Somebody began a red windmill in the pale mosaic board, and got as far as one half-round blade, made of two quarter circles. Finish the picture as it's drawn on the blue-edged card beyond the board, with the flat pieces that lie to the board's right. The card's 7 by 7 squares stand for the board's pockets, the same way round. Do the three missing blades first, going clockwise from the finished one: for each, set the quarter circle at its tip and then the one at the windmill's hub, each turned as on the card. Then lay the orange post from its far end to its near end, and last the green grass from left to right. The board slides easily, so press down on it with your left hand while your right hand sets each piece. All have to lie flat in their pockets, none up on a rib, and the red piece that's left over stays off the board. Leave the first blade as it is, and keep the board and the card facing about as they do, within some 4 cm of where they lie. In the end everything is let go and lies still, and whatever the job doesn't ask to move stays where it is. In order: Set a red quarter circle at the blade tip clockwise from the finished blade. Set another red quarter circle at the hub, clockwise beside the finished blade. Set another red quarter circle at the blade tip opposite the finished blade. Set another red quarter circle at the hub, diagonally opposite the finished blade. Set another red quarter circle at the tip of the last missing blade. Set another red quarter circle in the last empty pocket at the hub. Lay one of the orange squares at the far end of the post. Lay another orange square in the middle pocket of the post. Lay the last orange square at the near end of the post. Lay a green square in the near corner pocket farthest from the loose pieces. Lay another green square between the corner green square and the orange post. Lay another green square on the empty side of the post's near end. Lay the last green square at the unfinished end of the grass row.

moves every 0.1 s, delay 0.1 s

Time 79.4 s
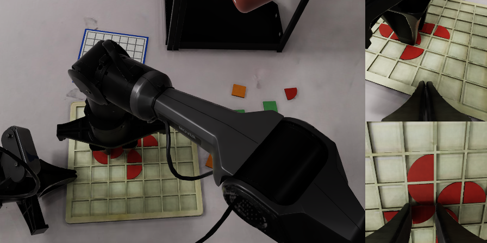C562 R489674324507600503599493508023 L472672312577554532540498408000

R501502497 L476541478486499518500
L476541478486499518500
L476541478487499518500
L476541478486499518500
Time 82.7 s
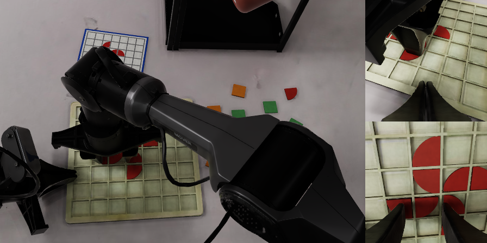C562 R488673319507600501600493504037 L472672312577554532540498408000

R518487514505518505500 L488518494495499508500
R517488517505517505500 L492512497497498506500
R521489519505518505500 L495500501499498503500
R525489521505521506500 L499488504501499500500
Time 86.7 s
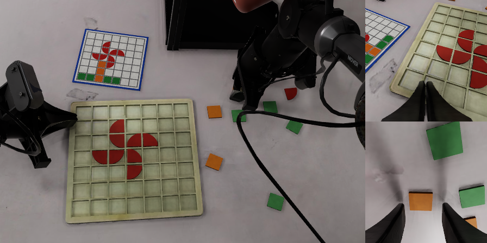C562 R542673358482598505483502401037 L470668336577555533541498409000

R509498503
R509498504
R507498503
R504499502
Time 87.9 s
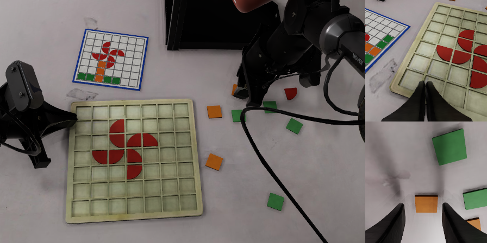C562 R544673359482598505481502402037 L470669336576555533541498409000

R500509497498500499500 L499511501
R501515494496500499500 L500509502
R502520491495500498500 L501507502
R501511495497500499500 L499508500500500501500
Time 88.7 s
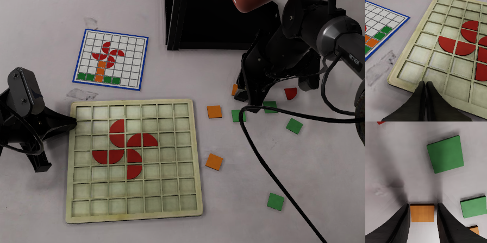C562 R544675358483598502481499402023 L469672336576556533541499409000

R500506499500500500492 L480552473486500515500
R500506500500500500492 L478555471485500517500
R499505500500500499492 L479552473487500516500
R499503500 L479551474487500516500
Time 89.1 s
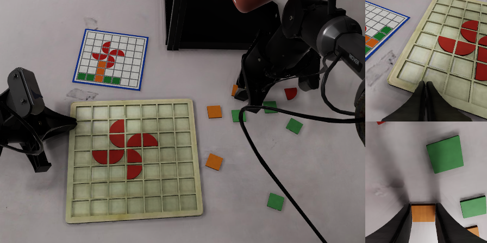C562 R544675358483598502481499402023 L469672336576556533541498409000

R499497502502500500490 L479551474487500516500
R498491504504500500490 L479551475487500516500
R494489502505493500490 L479551474487500516500
R490487499506487499490 L478551475487500516500
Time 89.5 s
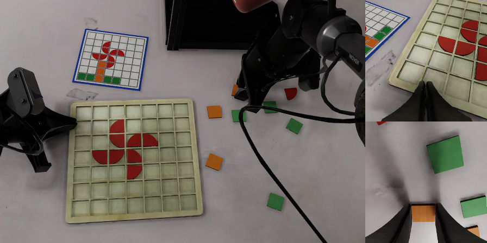C562 R544675358483598502481499402023 L469672336576556533540498409000

R482485496508481498490 L478551475487500516500
R477484493509478498490 L479551474487500516500
R472484490509476498490 L479551474487500516500
R470485488508475498490 L479551474487500516500
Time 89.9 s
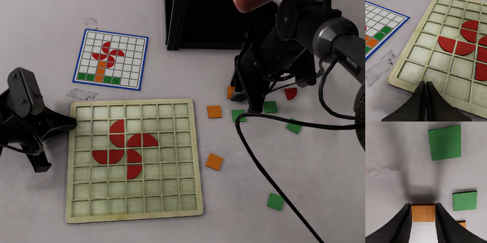C562 R539673355484599504502504400023 L469672336576556533540498409000

R470486487508475498490 L479551474487500516500
R469487486508476498490 L479551474487500516500
R469488486508476499490 L479551474487500516500
R469488486508476499490 L479550475487500516500
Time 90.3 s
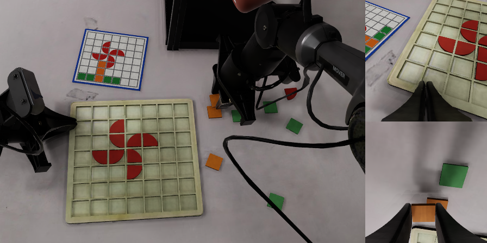C562 R530671349484599504528509404023 L469672336576556533540499409000

R469489486508476499490 L479550475487500516500
R469489485507476499490 L479551475487500516500
R470490485507476498490 L479551474487500516500
R470491484507475499490 L479551474487500516500
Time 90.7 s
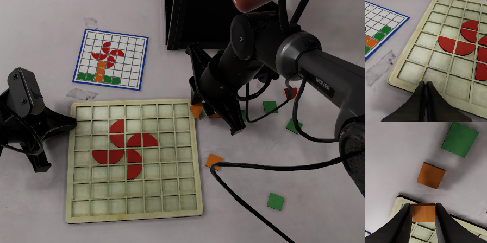C562 R522669342485599504552512415023 L469672336576556533540499409000

R469491484507475499490 L479551475487500516500
R469491484507475499490 L479551475487500516500
R469492483506476499490 L479550475487500516500
R470492483506476499490 L479550475487500516500
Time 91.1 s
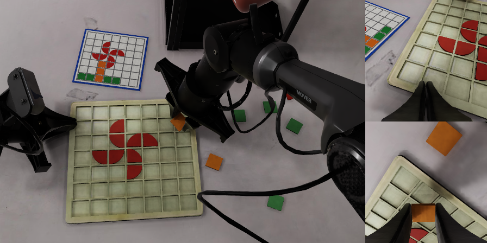C562 R513669335486599503572513432023 L469672336576556533540499409000

R470493483506476499490 L479551475487500516500
R469492483506476499490 L478551475487500516500
R469492483505476500490 L478551475487500516500
R468493484505475500490 L479550475487500516500
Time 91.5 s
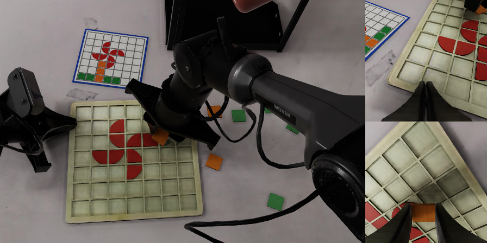C562 R505669329487599503587513453023 L469672336576556533540499409000

R469495483504475499490 L479550474487500516500
R469498482504475499490 L479551474487500516500
R471501481503476498490 L479551474487500516500
R474502481502477498490 L479551474487500516500
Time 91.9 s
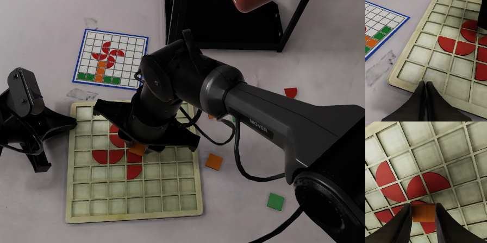C562 R495669322486599503597514478023 L469672336576556533540499409000

R481500486502483499490 L479551474487500516500
R484500489502484499490 L479551474487500516500
R485500490502484499490 L479551474487500516500
R486501491501485499490 L479551474487500516500
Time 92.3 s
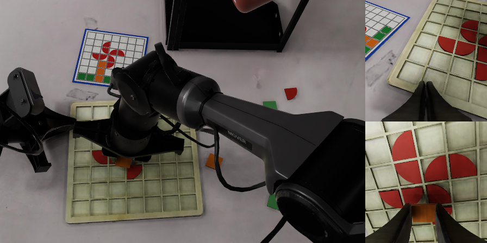C562 R491671318488599502599512496023 L469672336576556533540499409000

R488501492501487499490 L479551474487500516500
R490501492501489499490 L479551475487500516500
R492500494501492499490 L479551475487500516500
R495501496500495499490 L479551474487500516500
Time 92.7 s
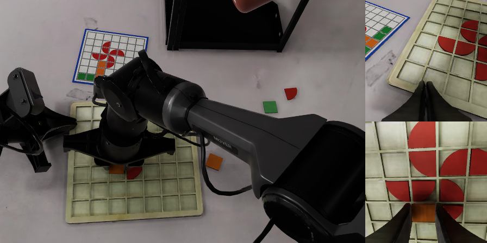C562 R489672316489599500599510507023 L469672336576556533540499409000

R497502497500497499490 L479550475487499516500
R497503497 L479550475487500516500
R498504497499497500490 L478551475486500516500
R497502498 L478551475486499516500
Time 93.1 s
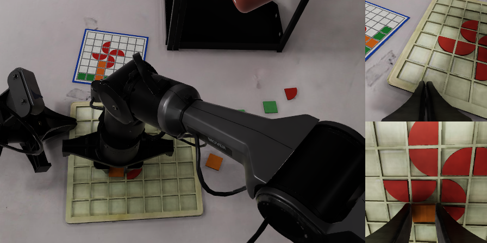C562 R489673315491600499599509508023 L469672336576556533540499408000

R497501498 L479551475487500516500
R497501498 L479551474487500516500
R497501498 L479551474487499516500
R497501498 L479551474487499516500
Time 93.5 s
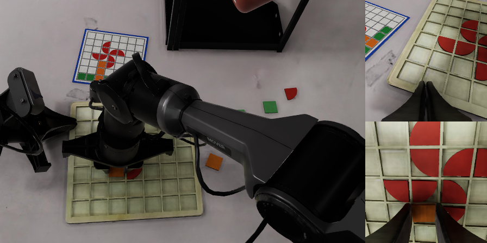C562 R489673315491600499599509510023 L469672336576556533540499408000

R497501498 L478551474487499516500
R498501498 L478551474486499516500
R498501498 L478551474486499516500
R498501498 L478551475486499516500
R498501498 L479551474486499516500
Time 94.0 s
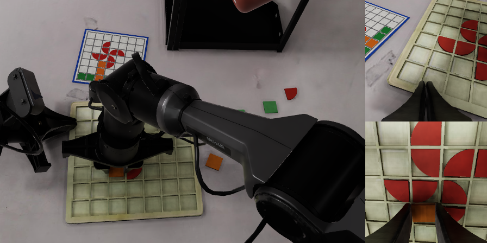C562 R489673315491600499599509510023 L469672336576556533540499408000

R499501498 L479551474486499516500
L478551474486499516500
R502502501501503499490 L478551475486499516500
R504502503501505499490 L478551474486499516500
R507503500501504498490 L479551474486499516500
R510504498500503497490 L478551474486499516500
R509504498500502497490 L478551474486499516500
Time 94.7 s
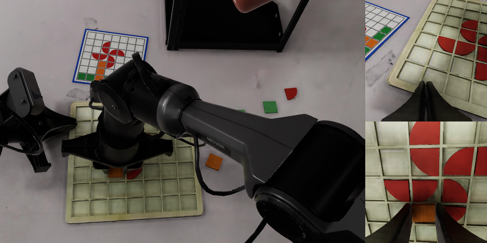C562 R489673315491600499599509507023 L469672336576556533540499408000

R512505497499500496490 L478551475486499516500
R514506495499499495490 L479551474486499516500
R514507494499499495490 L479551474486499516500
R514507492498499495490 L478551474486499516500
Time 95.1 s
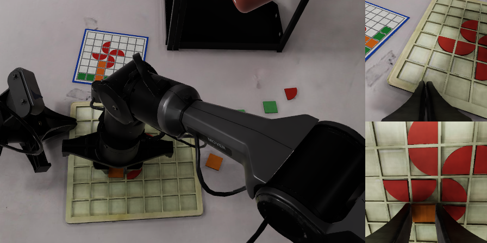C562 R489673315491600499599509506023 L469672336576556533540499408000

R514508490497499494490 L478551475486499516500
R514508490497499494490 L478551475486499516500
R514508491497499494490 L478551474486499516500
R514508491497499494490 L479551474486499516500
R514507492497499494490 L479551474486499516500
R514507492497499494490 L478551474487499516500
R514507492497499494490 L478551475486499516500
R514507492497499494490 L478551474486499516500
R514508492497499494490 L479551474486499516500
R514507492497499495490 L479551474486499516500
R506503497499500497516 L478551474486499516500
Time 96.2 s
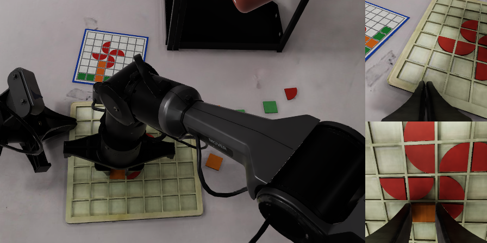C562 R489674315491600498599509506023 L469672336576556533540499408000

R499499501501500500516 L478551475486499516500
R500499500500500500511 L478551475486499516500
R503499500 L479551474486499516500
R504494501 L479551474486499516500
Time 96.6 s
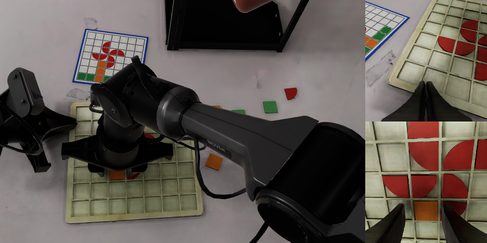C562 R489674314491600498599509507038 L469672336576556533540499408000

R505490502500501498500 L478551474486499516500
R508487503502495500500 L478551475486499516500
R510486505504490502500 L478551475486499516500
R516484508507483503500 L479551474486499516500
R522482510509481504500 L479551474486499516500
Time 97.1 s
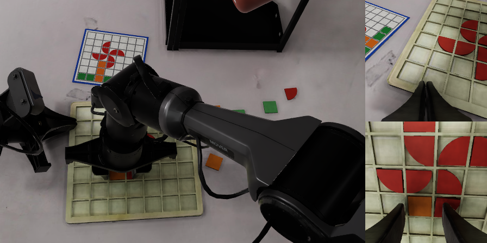C562 R492673313493600497598508517038 L469672336576556533540499408000

R525483512510479505500 L478551474486499516500
R527484513510479505500 L478551475486499516500
R529486513510478504500 L478551475486499516500
R530487513510478504500 L478551474486499516500
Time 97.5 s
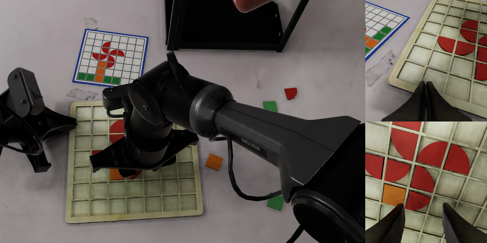C562 R501671315489599501591509540038 L469672336576556533540499408000

R530489512511479503500 L479551474486499516500
R530490512511479503500 L479551474486499516500
R530491512511479503500 L479551474486499516500
R531492512510478502500 L478551475486499516500
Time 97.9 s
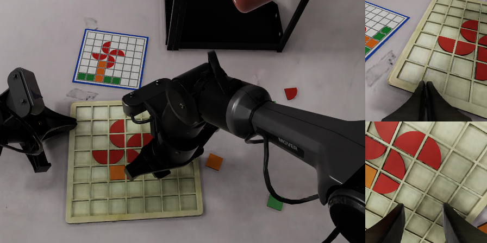C562 R512670316486599504578508562038 L469672336576556533540499408000

R531494511510478501500 L478551475486499516500
R531495511510479501500 L478551475486499516500
R529496510509480501500 L478551474486499516500
R526496510508482501500 L479551474486499516500
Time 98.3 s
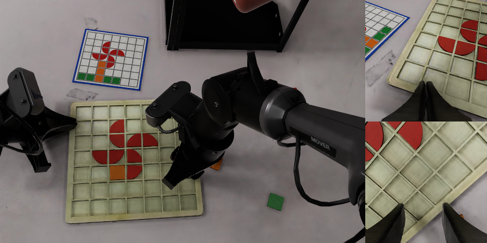C562 R522672318484599505560505580038 L469672336576556533540499408000

R521496509508485501500 L479551474486499516500
R517496508507488500500 L478551474486499516500
R514496507507490500500 L478551475486499516500
R512496507506491501500 L478551475487499516500
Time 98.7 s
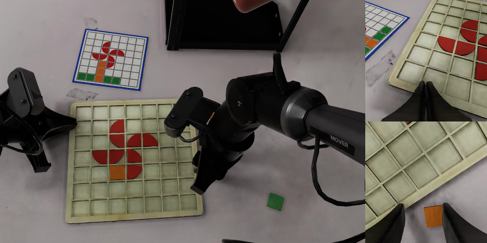C562 R528673319484599506546502589038 L469672336576556533540499408000

R511495507506492501500 L478551474486499516500
R508494507505494501500 L479551474486500516500
R507495506505495500500 L479551474486499516500
R507496506504496500500 L479551474486499516500
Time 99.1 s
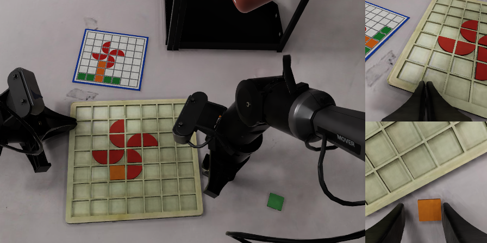C562 R531674319483598506538501593038 L469672336576556533540499408000

R508497505504496500500 L478551474487499516500
R506496506504498501500 L478551475487499516500
R504495505503499501500 L478551474486499516500
R503494506503500501500 L479551474486499516500
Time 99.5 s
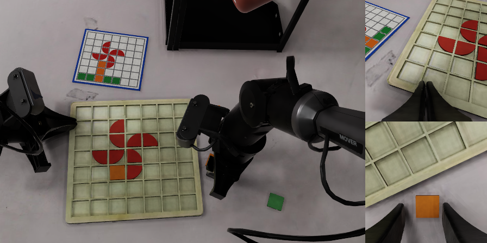C562 R532675319483598506534501594038 L469672336576556533540499408000

R502494506503501501500 L479551474486499516500
R502494505503501501500 L478551474486499516500
R502494505503501501500 L478551475487499516500
R502494505503501501500 L478551475487499516500
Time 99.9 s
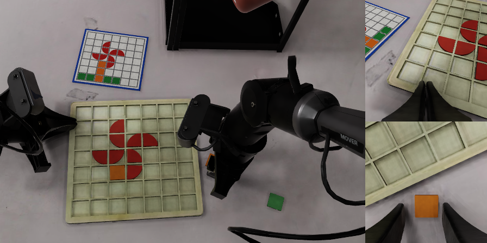C562 R533675319483598506534500594038 L469672336576556533540499408000

R501496503 L478551474486500516500
R500497502 L479551474486499516500
L479551474487499516500
L479551474487500516500
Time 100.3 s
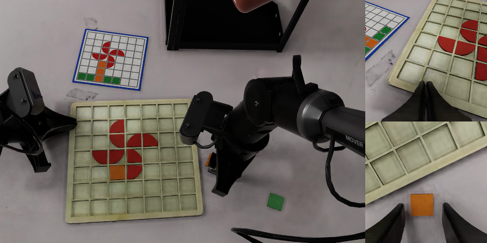C562 R533674320482598508535499594038 L469672336576556533540499408000

L478551474486499516500
L478551475486499516500
R501502499 L479551474487499516500
R501504499499500499500 L479551474487499516500
R501506498 L478551474487500516500
R501507498497500499500 L478551474486499516500
R503512494495499497500 L478551474486499516500
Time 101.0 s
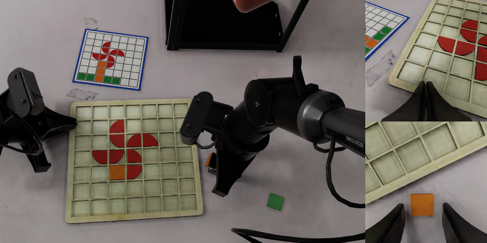C562 R533674320482598508535498594038 L469672336576556533540499408000

R506516489493499496500 L479551474486499516500
R504511493495500498500 L479551474486499516500
R501505498498500499500 L478551474486499516500
R501503499499500499476 L478551475487499516500
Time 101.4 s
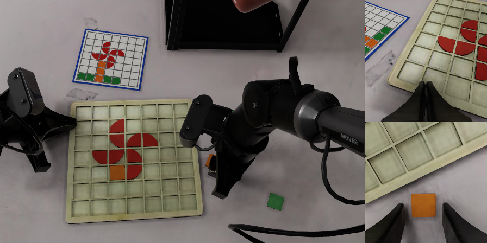C562 R533676319483598506535500594038 L469672336576556533540499408000

R501503498499500499476 L478551475486499516500
R501504497498500499488 L479551474486500516500
R501504497498499499492 L479551474486499516500
R501503498499499499492 L479551474487499516500
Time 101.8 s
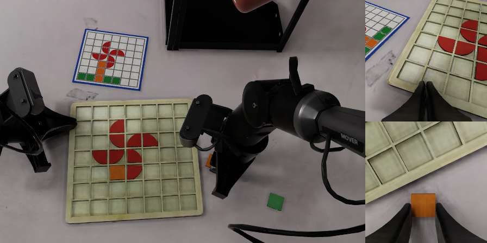C562 R533676319483598506535500594023 L469672336576556533540499408000

R501501499499499499492 L478551474487499516500
R499496501501500500490 L478551474486499516500
R498491503502500501490 L478551474486499516500
R489486501503496500490 L479551474486499516500
R480481499503492499490 L479551474486499516500
R469481496502488498490 L478551474486499516500
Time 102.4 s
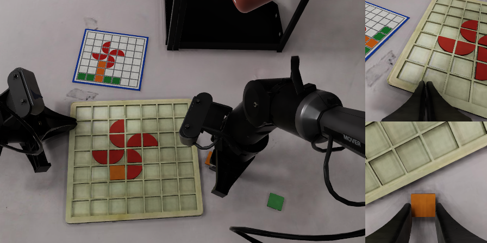C562 R531673320482598509533498594023 L469672336576556533540499408000

R462482491501487497490 L478551475486499516500
R467486491500489497490 L478551474486499516500
R467490489498490496490 L478551474486499516500
R465493487497490496490 L479551474486499516500
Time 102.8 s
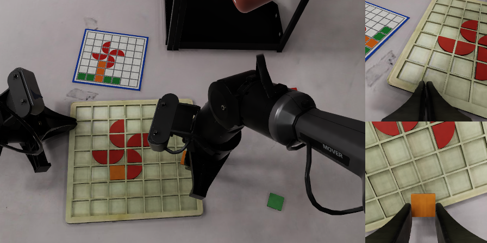C562 R519668318483598508520496598023 L469672336576556533540499408000

R464496486497490495490 L479551474486499516500
R462499484496490494490 L478551474486499516500
R461501484495489494490 L478551475486499516500
R464502484495490494490 L478551475486499516500
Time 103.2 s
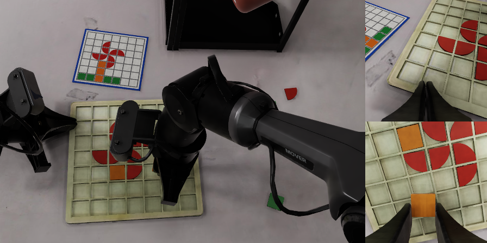C562 R507667313487599503509498600023 L469672336576556533540499408000

R469504485495490494490 L479551474486499516500
R475506487495490494490 L479551474486499516500
R480506489495491494490 L478551474486499516500
R486505492496493495490 L478551475486499516500
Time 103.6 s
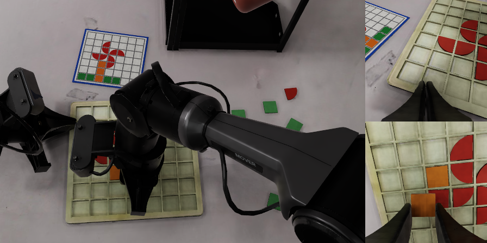C562 R497669309492600497499503600023 L469672336576556533540499408000

R490505492497494495490 L478551475487499516500
R492506493497495495490 L479551474486499516500
R493506494497495495490 L479551474486500516500
R495505495498496496490 L478551474486499516500
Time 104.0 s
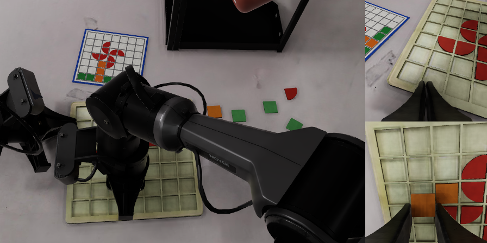C562 R493671307496600493494507600023 L469672336576556533540499408000

R498506496498497496490 L478551475486499516500
R501507497498498497490 L479551474487499516500
R502508497498498497490 L479551474487499516500
R503508497498498497490 L478551474486499516500
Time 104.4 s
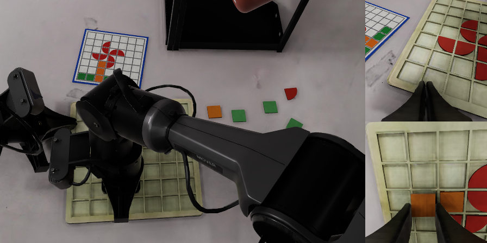C562 R493673306498600491493508599023 L469672336576556533540499408000

R502505497499498497490 L478551474486499516500
R502503498499498498490 L478551474486499516500
R501501498 L479551474486499516500
R501501498 L479551474486499516500
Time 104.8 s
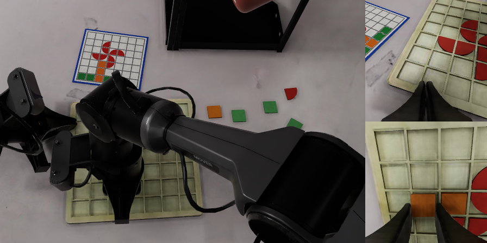C562 R493674306499600491493509599023 L469672336576556533540499408000

R501501498 L478551474486499516500
R501501498 L478551475486499516500
R501501498 L478551475486499516500
R501501499 L479551474486499516500
L479551474486499516500
L478551474486499516500
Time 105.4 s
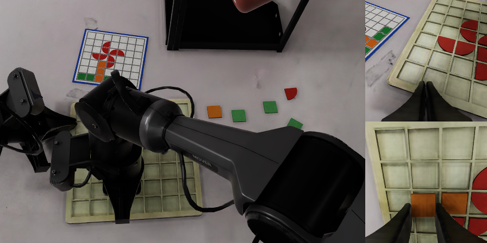C562 R493674306500600490492510599023 L469672336576556533540499408000

L478551475486499516500
L478551475486499516500
R499501500 L479551474486499516500
R498502500 L479551474486499516500
R495501502500500501490 L478551474486499516500
R493501504501501502490 L478551475487499516500
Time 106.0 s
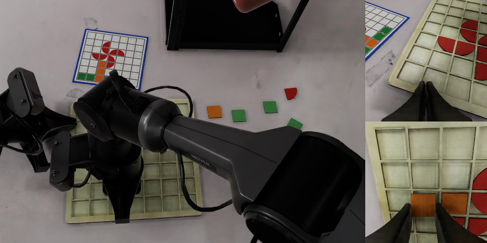C562 R493674306500599490492510599023 L469672336576556533540499408000

R493501504 L478551474486499516500
R492500505502501503490 L479551474486499516500
R492499507503501504490 L479551474486499516500
R491498507503502504490 L478551474486499516500
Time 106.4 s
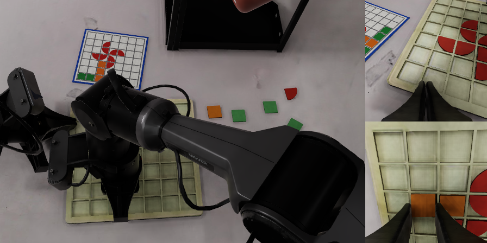C562 R493674307500600490492510599023 L469672336576556533540499408000

R491498509504501504490 L478551475486499516500
R490497512505501505490 L478551475486499516500
R490497511505501505490 L478551474486499516500
R490497510504501505490 L479551474486499516500
R490497509504501505490 L479551474486499516500
R490497509504501505490 L479551474486499516500
R490497509504501505490 L478551474486499516500
R490497509504501505490 L478551475486499516500
R490497509504501505490 L478551475486499516500
R490497508504501505490 L478551474486499516500
R491497508503501504490 L479551474486499516500
R496499503502500502516 L479551474486499516500
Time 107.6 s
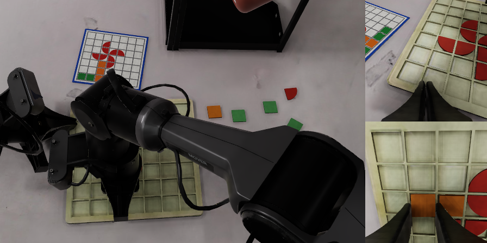C562 R493674307500600491491509599023 L469672336576556533540499408000

R500500498500500499516 L478551474486499516500
R500499498500500499510 L478551475486499516500
R505499494498500497500 L478551474486499516500
R507495494497501497500 L479551474486499516500
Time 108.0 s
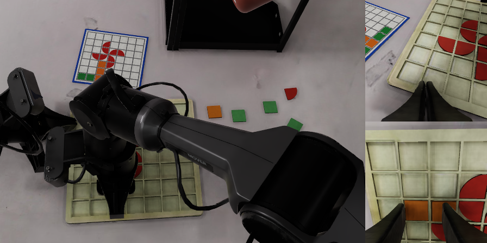C562 R491674309497600494491506599037 L469672336576556533540499408000

R507490495497501497500 L479551474486499516500
R514487502498500499500 L478551474486499516500
R521485509500500501500 L478551475486499516500
R532486517501500503500 L478551474486499516500
